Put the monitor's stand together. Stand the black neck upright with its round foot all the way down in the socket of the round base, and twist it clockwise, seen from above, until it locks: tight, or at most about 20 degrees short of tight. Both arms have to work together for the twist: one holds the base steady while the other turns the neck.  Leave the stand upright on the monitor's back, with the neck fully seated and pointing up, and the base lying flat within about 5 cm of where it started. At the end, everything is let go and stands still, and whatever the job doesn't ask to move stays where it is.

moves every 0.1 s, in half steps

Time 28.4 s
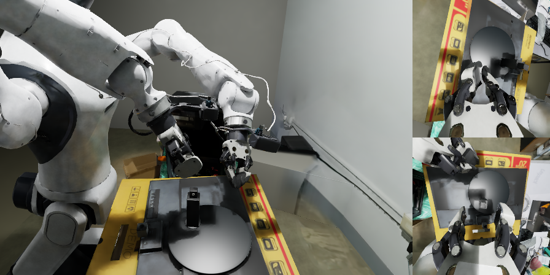C527 R494586369551585487507481402066e422485330 L522603378492573433410466473000e474522469

done
